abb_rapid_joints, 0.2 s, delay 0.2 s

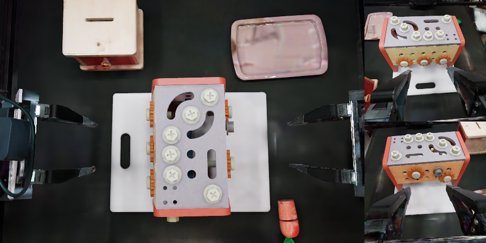R joints -10 -47 62 28 18 -33, 22 -174 211, 0 85 -52, 100 0 0, 60. L joints 9 -43 57 -23 21 28, 18 158 217, -2 -85 -53, -100 0 4, 61. Camera 1 4 698, 12 1 -99, 0 -100 -1
T_ROB_R: MoveAbsJ [-10.0,-47.3,61.9,28.3,18.1,-33.2], vmax, fine, tool0;
T_ROB_R: g_MoveTo 60.3;
T_ROB_L: MoveAbsJ [8.8,-42.9,57.2,-23.4,21.0,27.6], vmax, fine, tool0;
T_ROB_L: g_MoveTo 60.5;

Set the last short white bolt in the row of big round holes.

T_ROB_R: g_MoveTo 61.2;
T_ROB_L: MoveAbsJ [8.5,-43.1,59.1,-22.1,18.5,28.2], vmax, fine, tool0;
T_ROB_L: g_MoveTo 61.2;
